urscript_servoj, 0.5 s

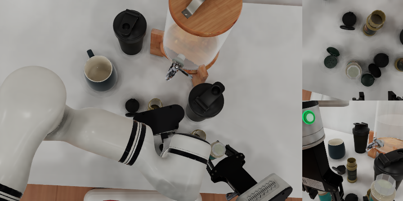R joints -57 99 -116 -121 85 31 -81, 204 -166 140, 69 44 -57, 52 -86 -3, 38. L joints -98 -113 149 84 101 77 -301, 179 -55 117, 2 1 -100, 22 -98 0, 49. Camera 154 3 865, 24 -3 -97, -1 -100 3
servoj([-0.9937, 1.7326, -2.0221, -2.1138, 1.4756, 0.5386, -1.4157]) # right
rq_move(93) # right
servoj([-1.7093, -1.9790, 2.5952, 1.4703, 1.7629, 1.3362, -5.2471]) # left
rq_move(44) # left

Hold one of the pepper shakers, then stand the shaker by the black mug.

rq_move(255) # right
servoj([-1.6580, -2.0653, 2.7025, 1.3997, 1.8590, 1.2521, -5.2571]) # left
rq_move(40) # left
